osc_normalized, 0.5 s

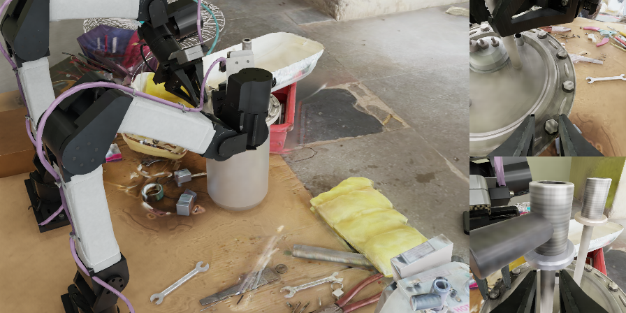R 358 29 298, 27 96 -5, 96 -26 4, 17. L 310 86 250, 20 -80 -56, -97 -25 1, 19. Camera -86 -905 859, 35 74 -58, 90 -44 0

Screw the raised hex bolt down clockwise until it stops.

[0.000, 0.000, 0.000, 0.000, 0.000, 0.000, 1.00, -0.006, 0.009, 0.021, -0.004, -0.006, 0.528, 0.57]
